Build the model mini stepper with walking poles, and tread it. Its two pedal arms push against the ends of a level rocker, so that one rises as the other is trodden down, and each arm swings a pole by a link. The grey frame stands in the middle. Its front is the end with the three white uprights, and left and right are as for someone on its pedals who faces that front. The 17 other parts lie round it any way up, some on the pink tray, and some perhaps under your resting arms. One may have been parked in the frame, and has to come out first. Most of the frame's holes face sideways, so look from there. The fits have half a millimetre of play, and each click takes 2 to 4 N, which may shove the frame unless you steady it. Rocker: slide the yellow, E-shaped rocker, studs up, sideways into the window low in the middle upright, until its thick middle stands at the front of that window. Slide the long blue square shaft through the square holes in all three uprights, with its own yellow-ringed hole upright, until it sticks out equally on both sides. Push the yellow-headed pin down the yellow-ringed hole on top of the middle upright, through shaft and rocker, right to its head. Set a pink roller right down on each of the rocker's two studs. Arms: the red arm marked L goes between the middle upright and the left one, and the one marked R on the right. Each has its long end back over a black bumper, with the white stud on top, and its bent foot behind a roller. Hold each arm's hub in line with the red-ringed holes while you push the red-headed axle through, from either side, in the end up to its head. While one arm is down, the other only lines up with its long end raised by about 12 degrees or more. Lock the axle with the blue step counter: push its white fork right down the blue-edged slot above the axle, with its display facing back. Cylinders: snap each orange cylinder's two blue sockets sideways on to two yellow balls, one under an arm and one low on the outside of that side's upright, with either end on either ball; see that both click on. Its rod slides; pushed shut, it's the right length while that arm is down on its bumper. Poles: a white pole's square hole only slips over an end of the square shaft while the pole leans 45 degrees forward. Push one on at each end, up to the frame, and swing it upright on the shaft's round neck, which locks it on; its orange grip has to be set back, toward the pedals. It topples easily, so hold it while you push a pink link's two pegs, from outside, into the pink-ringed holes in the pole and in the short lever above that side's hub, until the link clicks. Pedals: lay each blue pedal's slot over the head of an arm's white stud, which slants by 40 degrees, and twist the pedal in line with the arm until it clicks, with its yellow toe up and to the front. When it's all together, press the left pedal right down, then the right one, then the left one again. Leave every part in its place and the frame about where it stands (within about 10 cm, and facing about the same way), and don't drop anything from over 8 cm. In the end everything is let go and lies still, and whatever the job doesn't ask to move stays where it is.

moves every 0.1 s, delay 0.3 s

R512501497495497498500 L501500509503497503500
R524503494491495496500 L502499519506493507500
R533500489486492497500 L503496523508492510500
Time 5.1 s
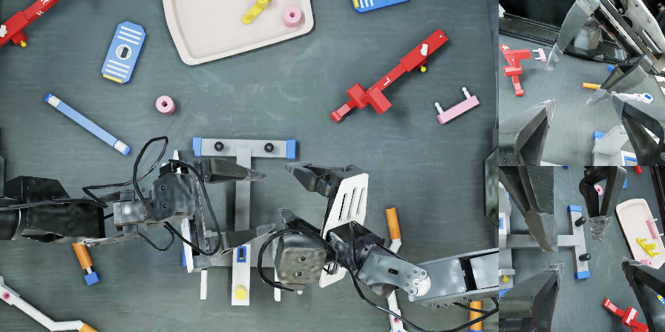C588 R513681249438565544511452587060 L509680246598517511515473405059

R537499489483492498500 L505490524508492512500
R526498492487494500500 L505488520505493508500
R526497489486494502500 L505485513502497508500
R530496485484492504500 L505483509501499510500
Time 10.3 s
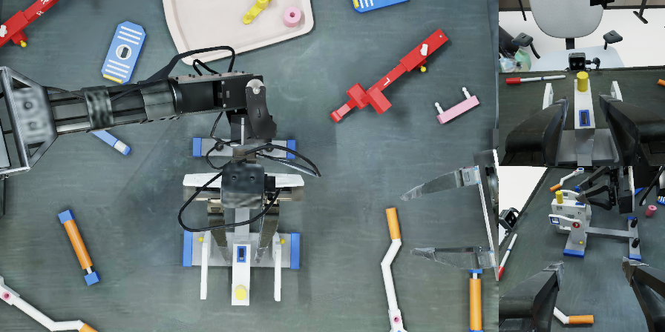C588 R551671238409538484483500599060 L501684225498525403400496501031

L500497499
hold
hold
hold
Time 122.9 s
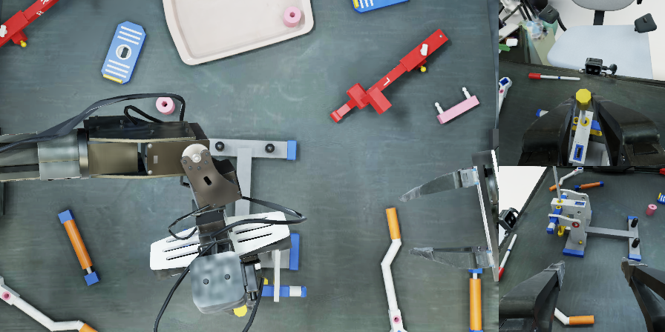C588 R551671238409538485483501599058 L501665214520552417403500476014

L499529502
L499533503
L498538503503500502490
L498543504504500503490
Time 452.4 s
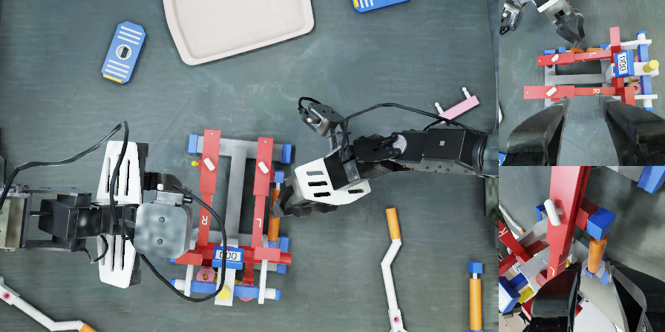C588 R514704241435569467572569504022 L482666244564577500494505400036

R513493502503497500500 L460501495498503488500
R510497502503498500500 L473503497499502492500
R510499500505496500500 L472509497498502492500
R512498498507495501500 L467514497497503490500
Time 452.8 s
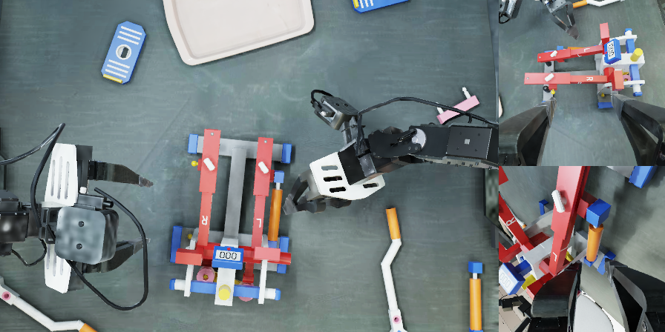C588 R518700243435569467571570507022 L471663243574567497493504400058

R512497497508494502500 L464514496497504488500
R514497494511491502500 L464519495497505488500
R516497493514489503500 L464523494496505488500
R512499495510491502500 L477520496498504493500
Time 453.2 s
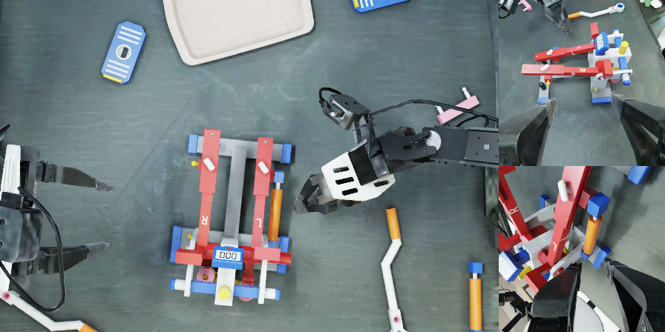C588 R521698243435569469569571514022 L459663241583555493490502401058

R512498495511491502500 L483521496499504495500
R514498495513490503500 L484521497498503495500
R517495494516488505500 L489518498499502498500
R517494494517486506500 L495513499
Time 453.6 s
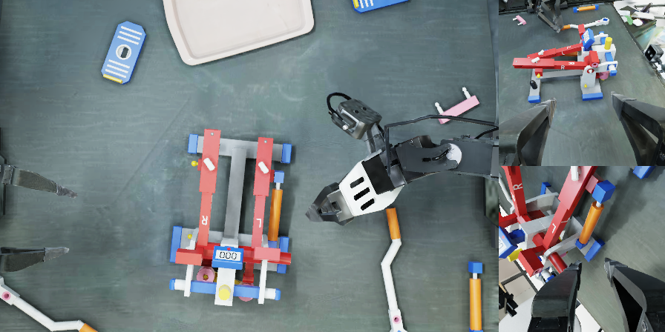C588 R525695241435570471563571531022 L448667240590541486485499401058

R517494497519486506500 L499509499
R516495497519487506500 L500510499
R515494498519487507537 L500510500501500503500
R515494498518487507537 L500510500501500503500
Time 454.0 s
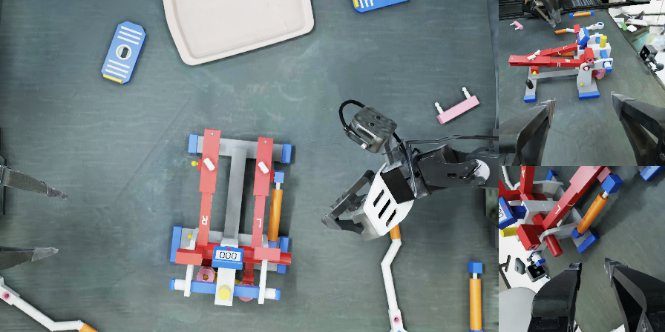C588 R530692240433570475552568552022 L445669239592536483483498402058

R514493499518488508524 L500508500
R513494499519488508506 L501505501
R512494499519488509500 L500503501
R512493498519488509500
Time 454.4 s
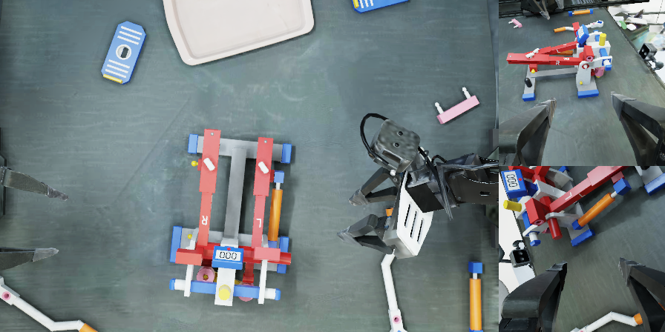C588 R535687239429567480536559572055 L445670239591537483483498402058

R511493500518489509500
R510492499518489509500
R510492499518490510500
R510491498518489510500
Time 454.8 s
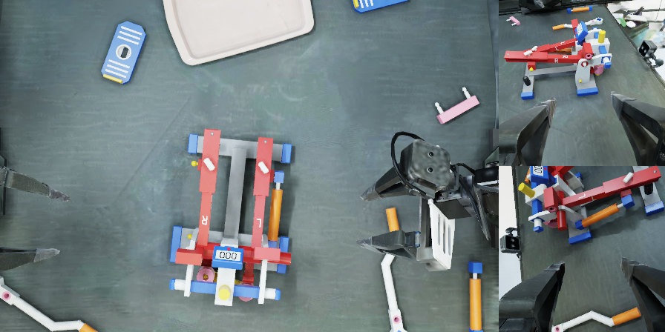C588 R539682239422561484517545588058 L445671238591538483482498402058

R509490498517490511500
R508490498517490511500
R508492494517489511500
R509494490517488509500
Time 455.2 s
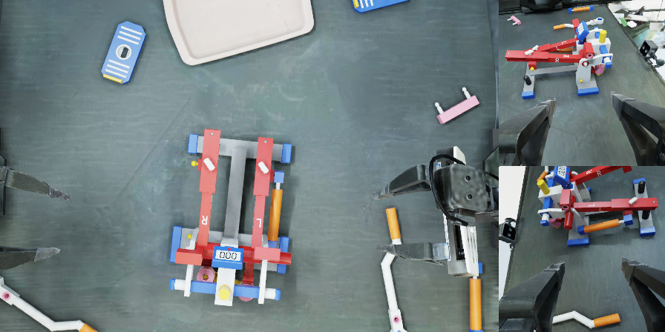C588 R543677239416552486500527596058 L445671239591538483483498402058

R509502480514484503500
R509511471512482497500
R510519465510480492500
R510522464509480489500
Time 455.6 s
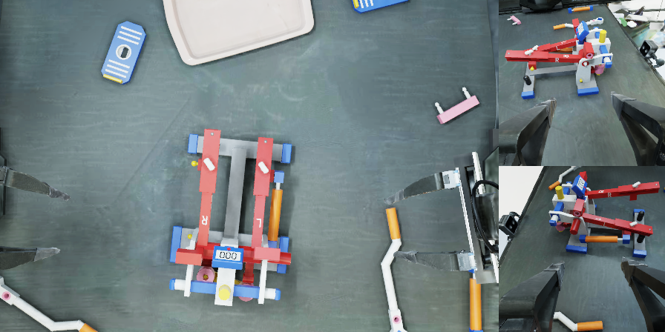C588 R547672236411542483484506599058 L445672239591538483483498402058

R511522465509481488500
R512521465508481488500
R514521466509481488472
R515520468509481488472
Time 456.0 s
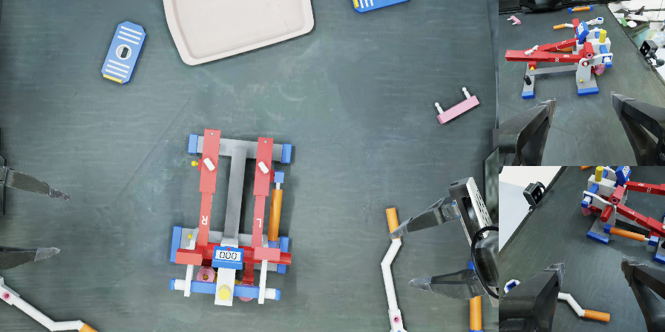C588 R551677225420551469461496592058 L445672239591538483483498402058

R510515479506487492483
R510513483506489493500
R510513484506490493500
R512513481506488493500
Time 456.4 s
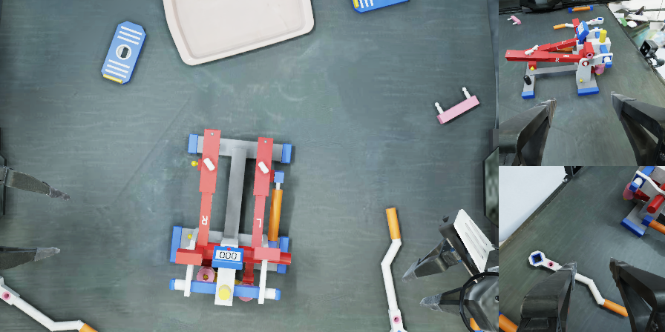C588 R557683214435563458441492580032 L445672239591538483483498402058

R508510487504492494500
R506508490503494495500
R505508491503494496500
R506508490503494496500
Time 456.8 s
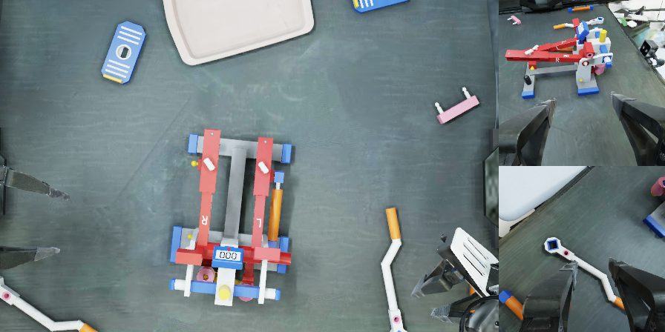C588 R561686209444570455431491571031 L445672239591538483483498402058

R505507491503495496500
R504506492503495496500
R504506492503496496500
R504507493503496496500
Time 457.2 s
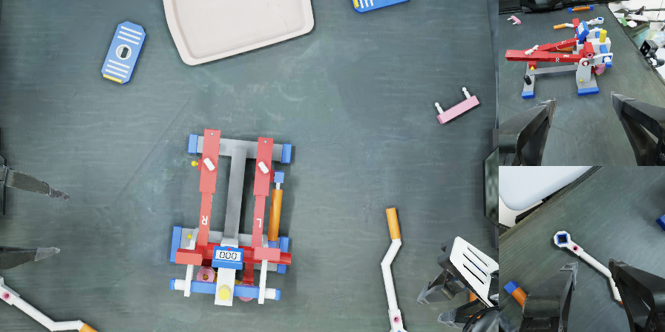C588 R564688207450573453425491566031 L445672239591538483483498402058

R504507493503496497500
R501506496502498497500
R499503497
R498503498
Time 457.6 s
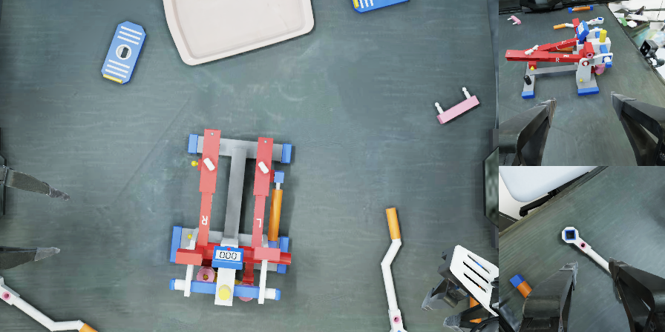C588 R566689205454575453422491561031 L445672239591538483483498402058

R498504498
R498503498
R498502499
hold
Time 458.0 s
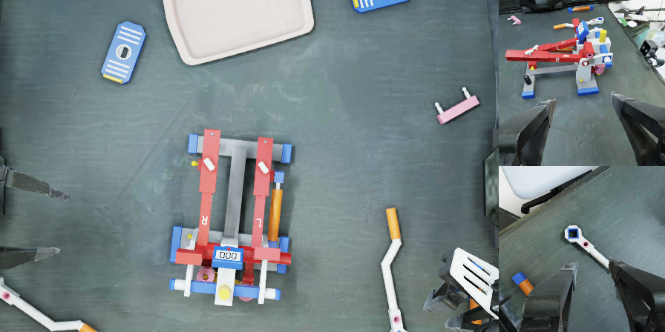C588 R566690204456576453421491560031 L445672239591538483483498402058

hold
hold
hold
hold
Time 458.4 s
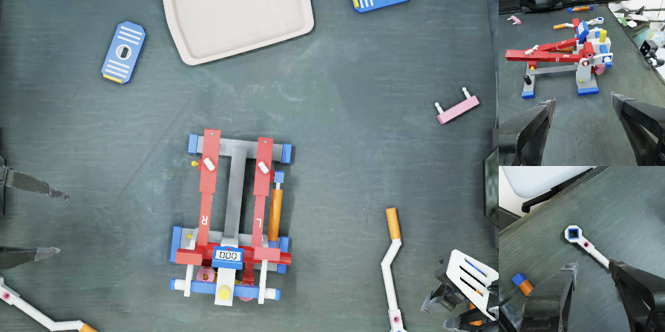C588 R566690204457577453421492560031 L445672239591538483483498402058

R510505493503493498500
R519510487507486495500
R527514484510481492500
R529514485511480492500
R530514487511480493500
R531513489511480493500
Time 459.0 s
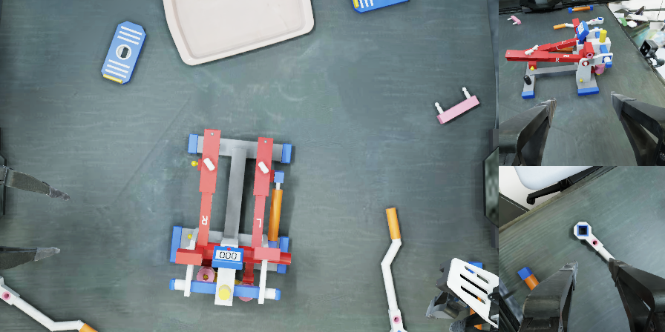C588 R569692201464581453415492552031 L445672239591538483483498402058

R529512492511481494500
R525511495510483494500
R520508497508486496500
R516506499507489496500
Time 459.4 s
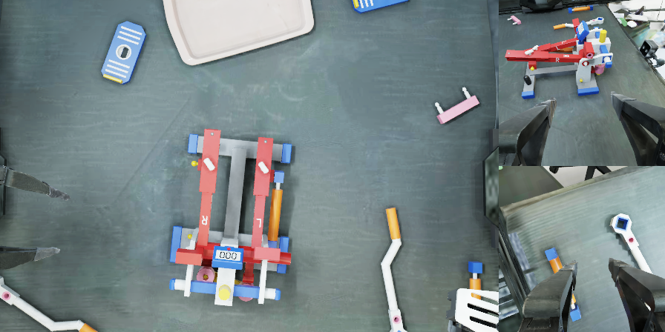C588 R580697196482589458405495530031 L445672239591538483483498402058

R515505499506490497500
R513504500505492498500
R511503500504493498500
R508502500503495499500
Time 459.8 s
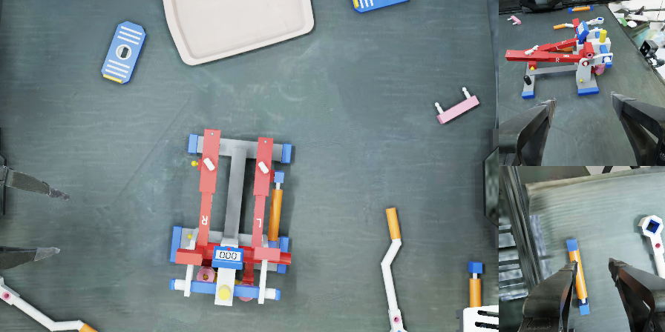C588 R586700195493593465401497514031 L445672239591538483483498402058

R507502500503495499500
R508502501503494499500
R509502501503494498500
R507501501502496499500
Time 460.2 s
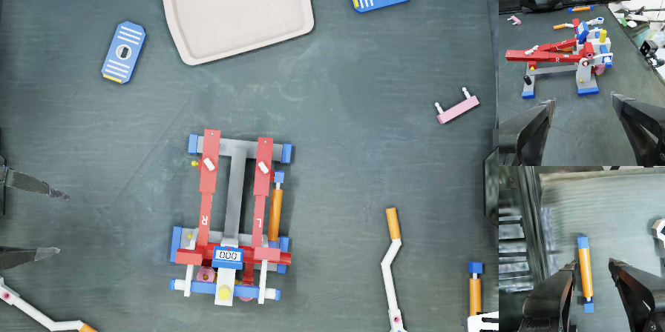C588 R589701195497595469400499506031 L445672239591538483483498402058

R504500501
R503500500
hold
R502500501
